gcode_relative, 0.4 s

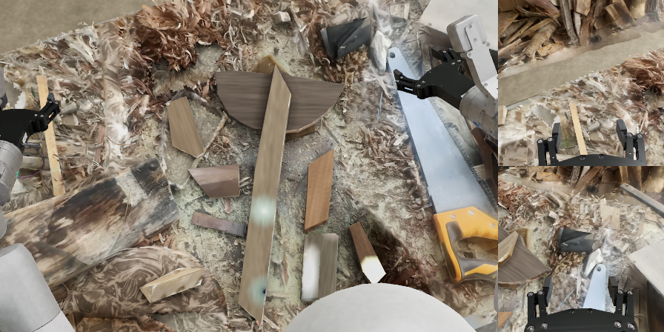R 466 -316 203, 78 21 -59, 28 -96 3, 71. L 570 334 224, 80 -19 -57, -26 -97 -4, 71. Camera 127 79 1162, 25 -7 -97, -27 -96 0

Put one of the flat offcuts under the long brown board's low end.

T1 G91 G1 X12.4 Y26.9 Z-2.9 A-1.0 B-3.0 C-0.6 S70.6
